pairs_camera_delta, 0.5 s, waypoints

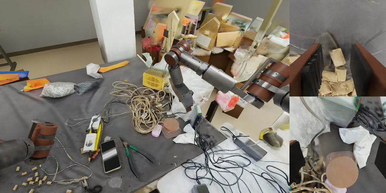R 209 40 717, 38 65 66, 25 62 -75, 72. L -683 366 618, 1 76 65, 80 38 -46, 26. Base. Camera 691, -1 -76 -65

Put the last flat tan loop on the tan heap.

R: position x=+0 y=+0 z=+0 | L: position x=+1 y=+3 z=+3 grip=-1
